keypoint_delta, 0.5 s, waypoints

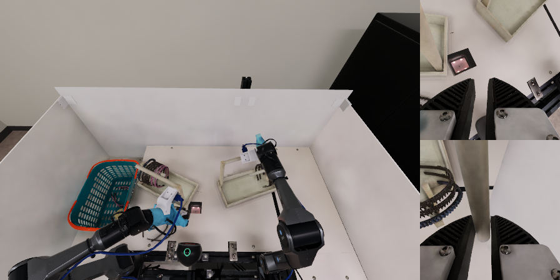R 260 682 488, 25 78 57, -28 -50 82, 17. L -97 744 225, 52 78 35, 81 -33 -48, 14. Camera 923, 1 77 64, 100 -1 0

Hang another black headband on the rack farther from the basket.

R500500500495491513505509485 L436541511448543463432537454
